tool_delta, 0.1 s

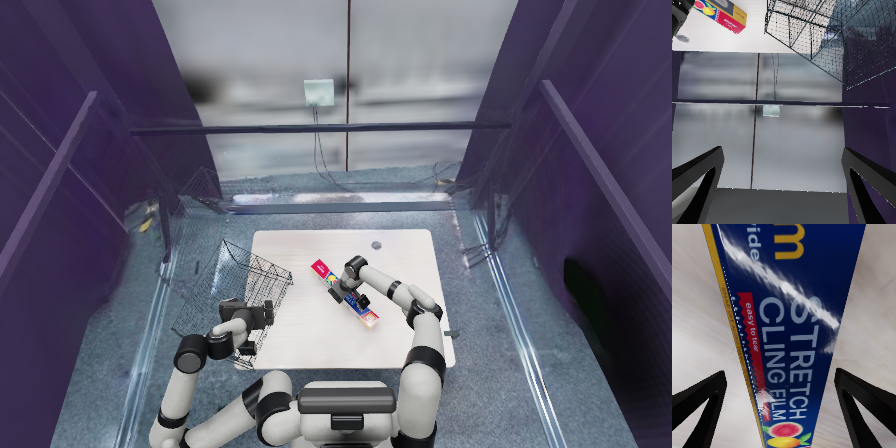R 11 1283 562, -12 98 14, -74 0 -67, 82. L -245 913 372, 0 62 78, -100 1 -1, 89. Camera 1323, -1 82 57, 100 2 0

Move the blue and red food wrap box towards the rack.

R504501508500501499500 L500500500500500500499
